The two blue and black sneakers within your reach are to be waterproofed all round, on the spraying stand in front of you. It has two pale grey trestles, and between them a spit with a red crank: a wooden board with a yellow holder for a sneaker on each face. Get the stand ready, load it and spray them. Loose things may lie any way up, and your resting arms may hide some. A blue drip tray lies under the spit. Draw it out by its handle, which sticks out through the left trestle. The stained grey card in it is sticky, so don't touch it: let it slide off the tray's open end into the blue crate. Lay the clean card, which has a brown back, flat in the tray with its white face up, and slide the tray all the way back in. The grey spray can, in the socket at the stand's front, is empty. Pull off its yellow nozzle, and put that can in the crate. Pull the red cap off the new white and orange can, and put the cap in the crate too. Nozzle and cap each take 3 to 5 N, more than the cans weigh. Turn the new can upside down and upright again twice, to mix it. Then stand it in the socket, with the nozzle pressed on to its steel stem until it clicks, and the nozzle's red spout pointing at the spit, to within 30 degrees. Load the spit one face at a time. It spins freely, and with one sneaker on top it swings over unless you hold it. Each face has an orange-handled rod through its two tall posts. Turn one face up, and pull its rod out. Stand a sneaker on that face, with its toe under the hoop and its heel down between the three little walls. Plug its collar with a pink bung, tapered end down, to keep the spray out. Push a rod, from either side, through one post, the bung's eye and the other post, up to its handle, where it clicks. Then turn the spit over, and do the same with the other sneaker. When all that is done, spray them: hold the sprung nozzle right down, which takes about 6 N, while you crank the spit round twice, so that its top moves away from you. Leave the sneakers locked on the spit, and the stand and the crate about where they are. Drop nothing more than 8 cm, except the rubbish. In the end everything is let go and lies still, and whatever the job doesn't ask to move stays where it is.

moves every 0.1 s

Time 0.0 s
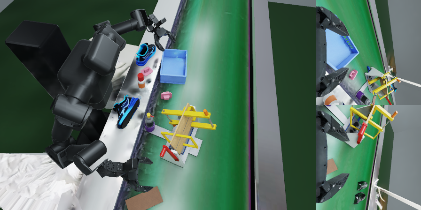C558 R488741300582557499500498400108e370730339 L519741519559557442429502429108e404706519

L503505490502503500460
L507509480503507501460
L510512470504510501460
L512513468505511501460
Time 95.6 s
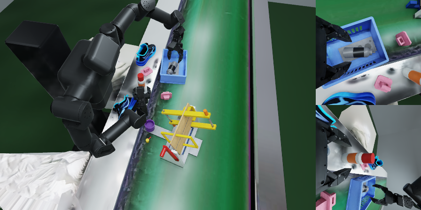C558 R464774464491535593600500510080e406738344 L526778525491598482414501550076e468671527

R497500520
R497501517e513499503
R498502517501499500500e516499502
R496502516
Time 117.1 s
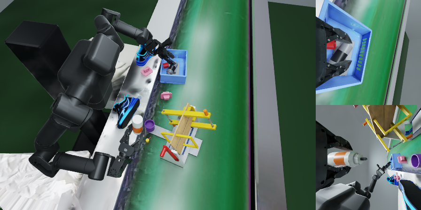C558 R467719363546479586411496546052e357719328 L528777526570571506509500400065e410689530

R503501500503500506490
R505502498507500513490
R506504497511499522490e495481475
R507506497514499529490e496477468
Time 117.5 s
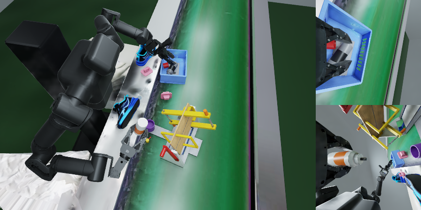C558 R470720361552479583416468544052e356715322 L528777526570571506509500400065e410689530

R507511498518498537490
R508512496521499543490
R508512496521498545490
R506512497522498545490
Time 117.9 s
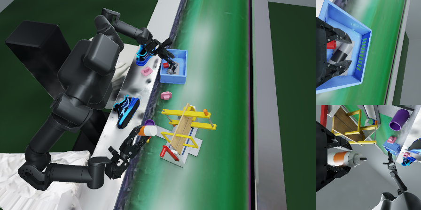C558 R474726359562489578456413522052e358707310 L528777526570571506509500400065e410689530

R505515496522499545490e516479467
R504517496522499545490e518475465
R499521499522499546490
R496521502523499546490
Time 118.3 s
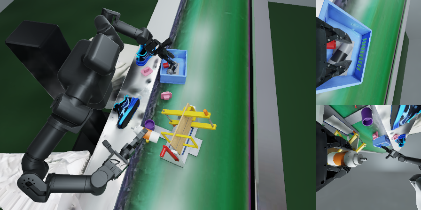C558 R476731358564504577520403488052e365697297 L528777526570571506509500400065e410689530

R491521504523498547490
R488522505522498548490
R484520508522498548490
R481517511523498548490
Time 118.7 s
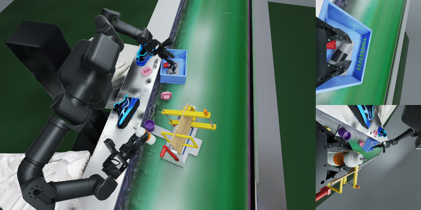C558 R473737359558516580570439462052e374683286 L528777526570571506509500400065e410689530

R484521524520499544490
R489526536516499541490e506505499
R500523547509499527490
R512519551503500512490
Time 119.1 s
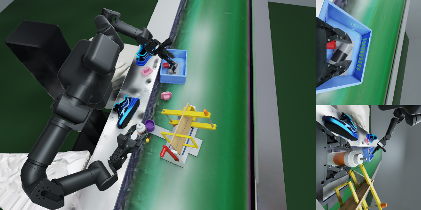C558 R470750374545528585589498454052e378686286 L528777526570571506509500400065e410689530

R519516551500501504490
R521515549498501501490
R520516546497500500490
R518516544498500500490
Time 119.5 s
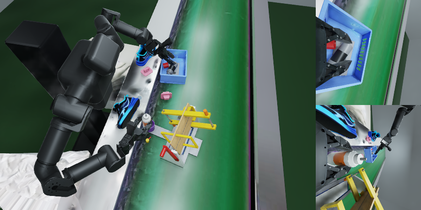C558 R477759392544534583588500453052e377707297 L528777526570571506509500400065e410689530

R511517529e505533526
R505519513e501521519
R502514503
R501504501
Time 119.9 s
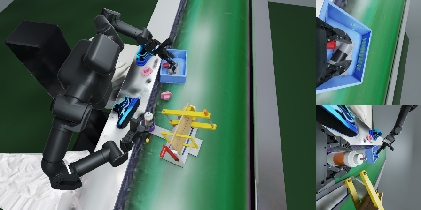C558 R479765397545534583588500453052e378715304 L528777526570571506509500400065e410689530

R501498501
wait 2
R501505503
R502510505500499499490
R501513504
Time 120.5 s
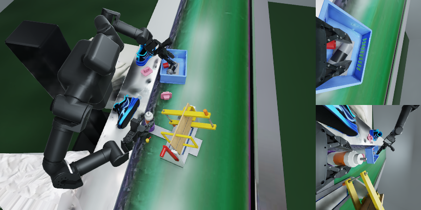C558 R479768398544533583589499453052e379717305 L528777526570571506509500400065e410689530

R502513501
R501512500
R501511500
R501508500
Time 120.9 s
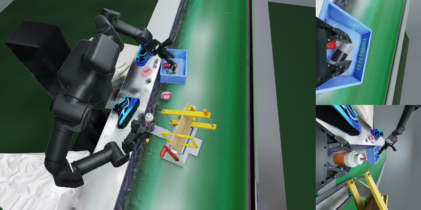C558 R480772399544533583589499454052e379719307 L528777526570571506509500400065e410689530

R501505500
R501504500
R501505500
R501507500
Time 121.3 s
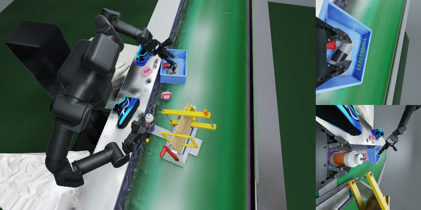C558 R480774399544533584589499454052e380720308 L528777526570571506509500400065e410689530

R501506500
R501503500
hold
hold
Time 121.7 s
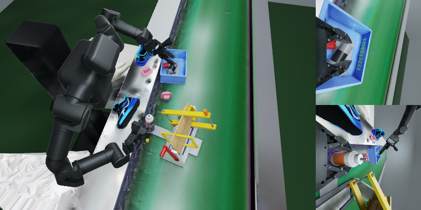C558 R480776399544533584589499454052e380720309 L528777526570571506509500400065e410689530

hold
R501500500500500499525
R501500500500500499525
R500500500500501500523
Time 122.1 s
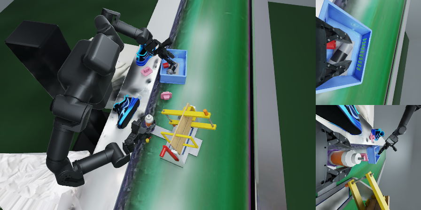C558 R480774399545532584589498454070e380720309 L528777526570571506509500400065e410689530

R498504499500501501510
R497504499
R498504499
R498504499
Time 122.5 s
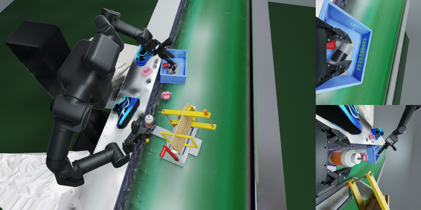C558 R480774399545531584588498453076e380720309 L528777526570571506509500400065e410689530

R498504499
R493501490
R488497481
R484499471498498501500
R483501467498497501500
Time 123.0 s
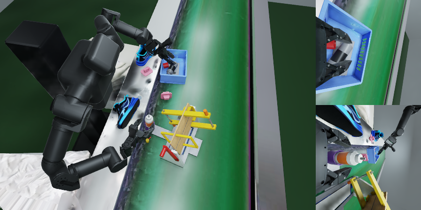C558 R477772393544531584589498454076e378716305 L528777525570571506509500400065e410689530

R488504472498498502500
R491514474498495502462
R493521472498491502462
R498525469497492502470
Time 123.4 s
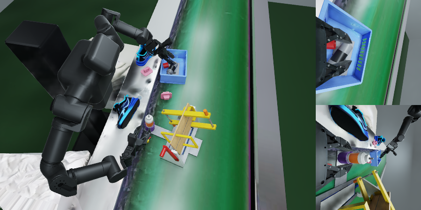C558 R473776381535533588593498463046e380713301 L528777525570571506509500400065e410689530

R500524470497492501488
R499526471498491502500
R500526471498492502500e517514509
R501522474498494501500e516514509
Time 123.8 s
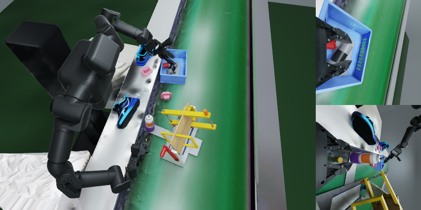C558 R472784371524535591597499475040e386716302 L528777525570571506509500400065e410689530

R502518479498495501500
R501516482498495501500
R500513486499496501500
R499512489499497501500
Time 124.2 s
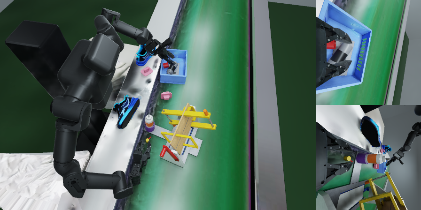C558 R472790364516537592599498483040e392720305 L528777525570571506509500400065e410689530

R500508493
R500506494
R498507494499498501500
R497507494
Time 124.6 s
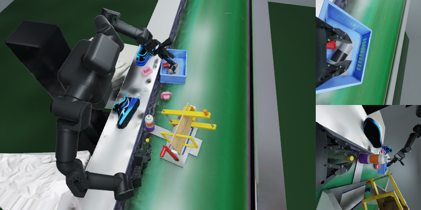C558 R472792362514537592599498485040e394721306 L528777525570571506509500400065e410689530

R499507494499498501500
R497508494
R499507494499499502500
R498505496
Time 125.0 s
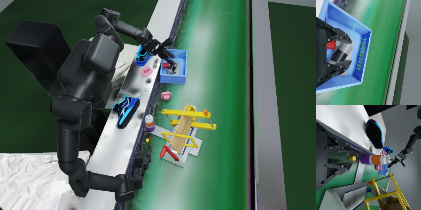C558 R472793360512538592599499488040e397722306 L528777525570571506509500400065e410689530

R499503498
R498503499
R497503499
R497502499
R497502499
R497503499
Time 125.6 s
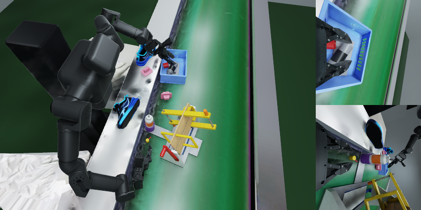C558 R472793360512538592599499488040e397722306 L528777525570571506509500400065e410689530

R497503499
R497503499
R497503499
R497503499
R497503499
R498502499
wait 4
R501505508501500500500
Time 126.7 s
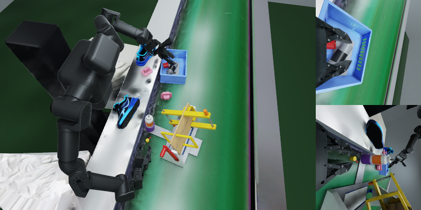C558 R472794360512538592599500487040e397722307 L528777525570571506509500400065e410689530

R502509516
R502506514
R503504511
R503506511
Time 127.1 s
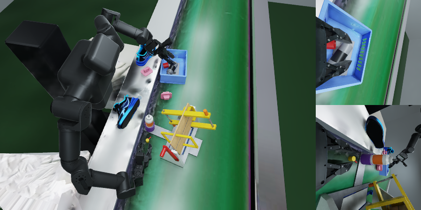C558 R472797365512538592599500487040e398724309 L528777525570571506509500400065e410689530

R502506513
R502505510501499500500
R502502506
R502501505
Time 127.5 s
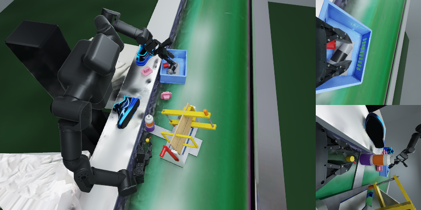C558 R473799368511537592599500488040e399726311 L528777525570571506509500400065e410689530

R501502506
R501502508
R501502507
R502502507
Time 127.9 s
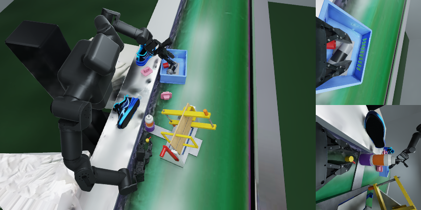C558 R473800371511537592599500488040e400727312 L528777525570571506509500400065e410689530

R501501505500500499461
R501500502500500500461
R500500501500500500471
R500500500500499500478
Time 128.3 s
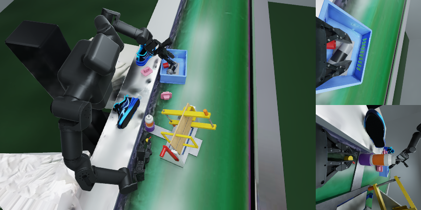C558 R473800371511537592599500488023e400727313 L528777525570571506509500400065e410689530

R500500500500499500478
R501500501500500500478
hold
hold
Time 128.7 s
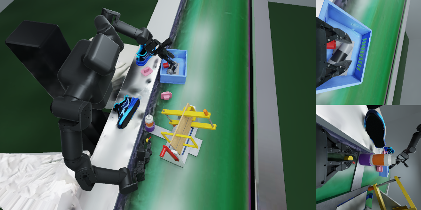C558 R473800371511537592599500488023e400727312 L528777525570571506509500400065e410689530

hold
hold
R500487500 L496496490500503499515
R500474500 L492492480499507498515
R500466501500502499490 L488490471498510498511
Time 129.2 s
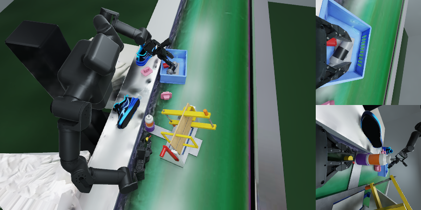C558 R474793372512537592599500487023e396724309 L526775520571570501502499400078e408687530

R500465504500503499490 L486488469498510497500
R498465505500503500490 L486488467498511497500
R499464506500506499490 L486489468498511498500
R499464508500508499490 L486489468498511497500
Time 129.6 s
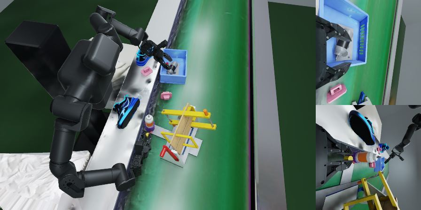C558 R475779374520537591598500478023e388716301 L521770507573567487486496401080e402683529

R497464510500507500490 L486489467498511497500
R497475507500504500490 L489494477498507499500
R498475508500506500490e484487495 L490494477498508498500
R501471511500510501490e481484494 L488492471498510497500
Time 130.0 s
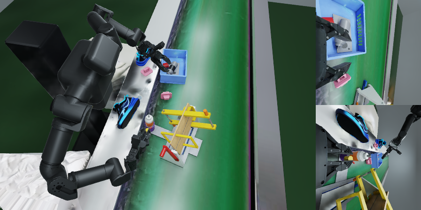C558 R475768377530537588595500468023e381708297 L516766496573564476473494404080e399681528

R500464514501510500490 L485493466498511498500
R498476509500505500490 L489496477499507499500
R498482508500505500490 L489496477498507498500e493501496
R501481508500508500490 L487495470498510497500e493501496
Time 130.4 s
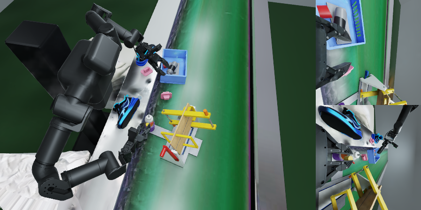C558 R476759380539537584591500458023e376703294 L512765487572561467463493407080e396679527

R499478512500508500490 L486495465497512497500
R498485508500505500490 L490496476498508499500
R499485510501507500490 L489498476498508499500
R502483512500511500490 L487497468498511498500
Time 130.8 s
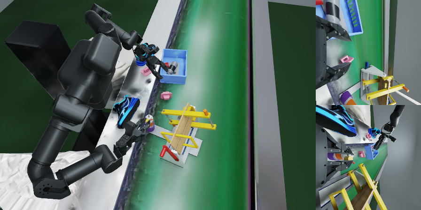C558 R477752385550538578584500446023e373699294 L507762475568557454449492414080e396679527

R500478517501511500490 L485498464498511498500
R501482520501514500490 L485498464498512497500
R502487523501518500490e479523527 L484499463497512497500
R499496520502513500490e482522526 L484500464497512498500e504507500
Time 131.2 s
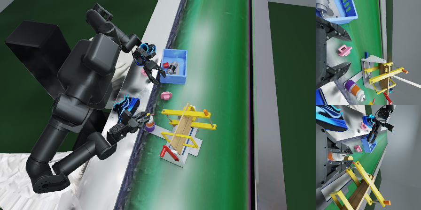C558 R478747391566538565570499429023e367703299 L501762461562553442435492424080e397679528

R499502514502507500490 L485501464497512497500e505509500
R500509508500505501490 L487499465497512497500
R501505505501503500490 L485502465497512498500
R501501502 L485503465498512497500
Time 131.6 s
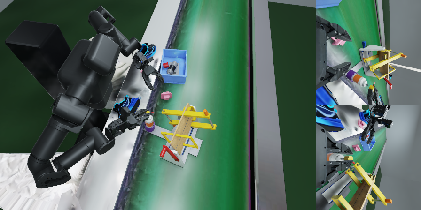C558 R478748394570537561566500425023e365707305 L495762447553548430423492436080e401682529

L484505465498512497500
L490503477498508498500
L490504477498508498500
L487506471498510498500
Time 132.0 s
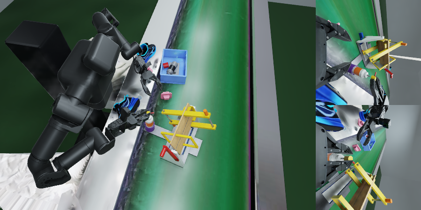C558 R478749394570537561566500425023e365708305 L490764436545545423415494447080e406687529

L485506465498512498500
L491504477498508498500e508514497
L491504477498508498500e506517495
L488508472498510497500
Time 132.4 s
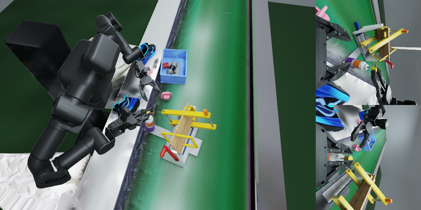C558 R478749394570537561566500425023e365708305 L485766425535541416409495459080e410693528

L486508466498511497500
L491506478498507498500
L492505480498507498500
L491508479499508498500
